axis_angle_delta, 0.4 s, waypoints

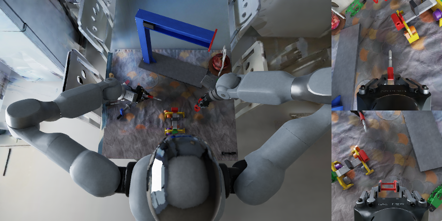R 390 -138 149, 14 22 -97, 84 -54 -1, 46. L 449 137 74, 24 -52 -82, -84 31 -44, 15. Camera -8 28 1217, 31 1 -95, 2 -100 -1

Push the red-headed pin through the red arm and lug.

right position: 0.0 2.5 1.3; rotation: 0.00 0.01 1.00 24.8; gripper: 0.0
left position: -6.5 -3.1 0.2; rotation: -0.33 -0.67 0.66 23.2; gripper: 0.0
